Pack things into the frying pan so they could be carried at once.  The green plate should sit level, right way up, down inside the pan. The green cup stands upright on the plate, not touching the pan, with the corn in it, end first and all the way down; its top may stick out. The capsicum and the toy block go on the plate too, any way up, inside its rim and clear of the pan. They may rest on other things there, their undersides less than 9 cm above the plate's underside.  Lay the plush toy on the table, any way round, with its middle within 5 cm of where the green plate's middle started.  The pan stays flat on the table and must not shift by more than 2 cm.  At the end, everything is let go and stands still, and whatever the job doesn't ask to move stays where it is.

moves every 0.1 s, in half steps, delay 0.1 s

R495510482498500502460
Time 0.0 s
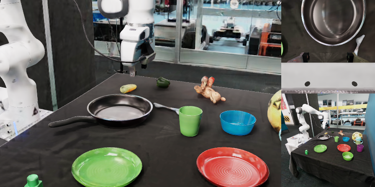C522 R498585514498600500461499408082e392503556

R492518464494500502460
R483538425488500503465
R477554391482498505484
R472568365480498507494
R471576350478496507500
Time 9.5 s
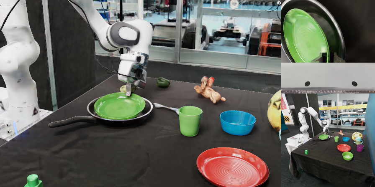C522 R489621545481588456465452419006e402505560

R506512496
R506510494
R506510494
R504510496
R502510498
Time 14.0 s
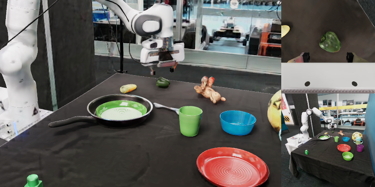C522 R525614598501600498408500460081e421512566

R506514510504506502500
R506508506
R504504504
hold
hold
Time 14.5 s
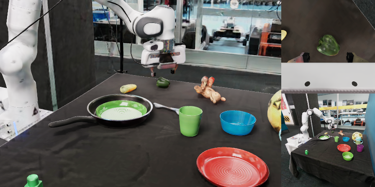C522 R525617599500600500407500463081e423513566

R498496500
R496496498
R496498498
R496498498
R496498498
R496498498
R496498498
R496516498
R496536498
R496554498
R498566500
R500566500
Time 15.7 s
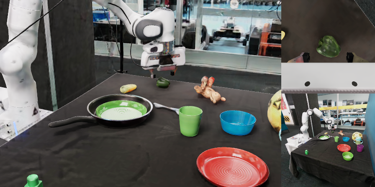C522 R525620599500600501407500463081e424514566

R502560500
R502540500
R502524500
R502512500496498498460
R502506498496498498460
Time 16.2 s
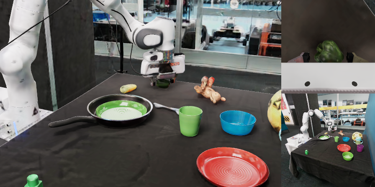C522 R525628599499600502407500464073e428516566

R502506498496498498460
R502506496496498498460
R500506496496498498460
R500506498496498500460
R498486498
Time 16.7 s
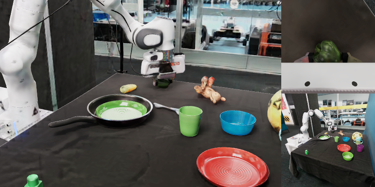C522 R525628599500600500407501463060e427516566

R498464498
R498430498
R498396498
R494388498
R488394499
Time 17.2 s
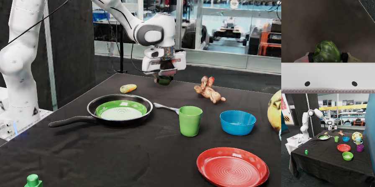C522 R527622599501600499407501463060e426515566

R484426501
R484454503
R486474505504500504490
R486482505506500506490
R486484505506500506490
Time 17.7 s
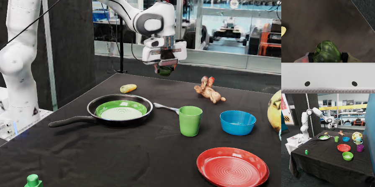C522 R527613598503600498407502463060e421512566

R486484505506500506490
R488482505504498504490
R492482506
R494486504
R498492500
